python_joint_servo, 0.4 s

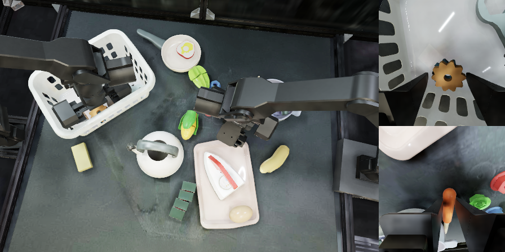R joints -3 121 78 -51 18 -77, 126 -133 18, 29 -12 -95, 42 91 1, 16. L joints 16 98 57 -59 3 -107, 89 252 26, -12 14 -98, 65 -74 -18, 62. Camera -115 -6 712, 27 1 -96, 10 -100 2
right.servo_j([-0.061, 2.111, 1.355, -0.882, 0.308, -1.337])
right.gripper.move(0.016)
left.servo_j([0.276, 1.708, 0.997, -1.038, 0.051, -1.866])
left.gripper.move(0.062)

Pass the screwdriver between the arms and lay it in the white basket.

right.gripper.move(0.000)
left.servo_j([0.292, 1.692, 1.039, -1.088, 0.044, -1.846])
